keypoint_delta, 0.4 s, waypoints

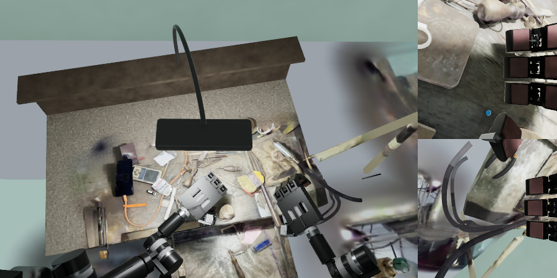R 319 1372 384, -52 80 30, 37 -11 92, 63, tips -26 91 162, -21 154 180, -26 178 157, -24 197 129. L 11 1430 413, 82 55 -14, -4 -19 -98, 24, tips -21 -99 156, -34 -121 141, -40 -142 118, -39 -159 91. Camera 1452, 0 90 43, 100 1 0

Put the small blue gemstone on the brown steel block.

R500500500502500504498500496t501500500i500500500m500500500r500500500 L501505501500501507500498498t500500500i500500500m500499501r500499500
